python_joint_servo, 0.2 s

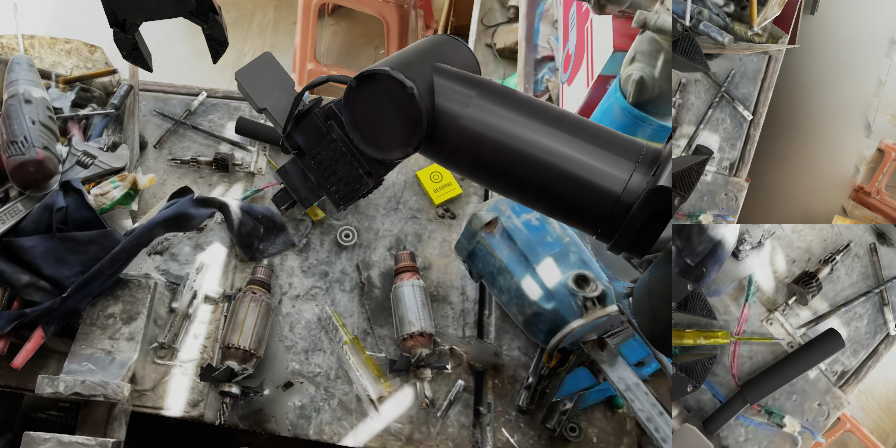R joints -88 -5 95 -72 -115 58 -32, 466 120 18, 21 25 -95, 77 -64 0, 30. L joints -101 38 -103 -53 173 54 74, 570 284 128, 7 3 -100, 33 -94 -1, 74. Camera 155 12 725, 36 7 -93, 18 -98 0
right.servo_j([-1.536, -0.090, 1.656, -1.254, -2.005, 1.008, -0.552])
right.gripper.move(0.030)
left.servo_j([-1.763, 0.655, -1.798, -0.926, 3.013, 0.942, 1.300])
left.gripper.move(0.074)

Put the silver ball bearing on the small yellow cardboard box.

right.servo_j([-1.549, -0.093, 1.642, -1.256, -2.050, 1.031, -0.588])
left.gripper.move(0.075)
